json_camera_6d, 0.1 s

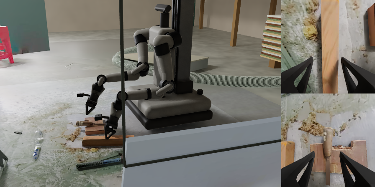R -352 125 1883, -40 91 10, -11 -16 98, 58. L -198 247 1692, -36 88 30, -5 -34 94, 67. Base. Camera 882, 0 -94 -34
{"right": {"position": [-0.352, 0.125, 1.883], "rotation": [-0.910, -0.382, -0.163, -0.110, -0.155, 0.982], "gripper": 0.058}, "left": {"position": [-0.198, 0.247, 1.692], "rotation": [-0.930, -0.326, -0.170, -0.053, -0.340, 0.939], "gripper": 0.067}, "base": [0.000, 0.000, 0.000]}

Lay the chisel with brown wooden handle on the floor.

{"right": {"position": [-0.347, 0.129, 1.877], "rotation": [-0.912, -0.382, -0.150, -0.101, -0.146, 0.984], "gripper": 0.057}, "left": {"position": [-0.198, 0.226, 1.679], "rotation": [-0.928, -0.333, -0.168, -0.051, -0.333, 0.942], "gripper": 0.068}, "base": [0.000, 0.000, 0.000]}
